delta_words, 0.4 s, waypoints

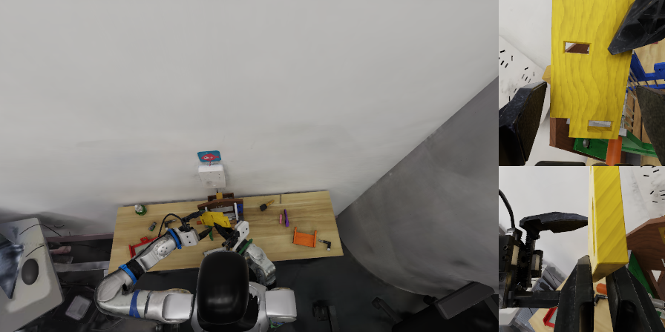R -95 932 214, -76 0 65, 57 49 66, 8. L -135 937 226, 74 33 59, 32 60 -74, 63. Camera 1205, 2 90 43, 100 -2 0

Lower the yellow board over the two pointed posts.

R right 0 tipaway 0 close 8 L left 11 up 9 near 7 tipaway 1 tipright 1 open 1
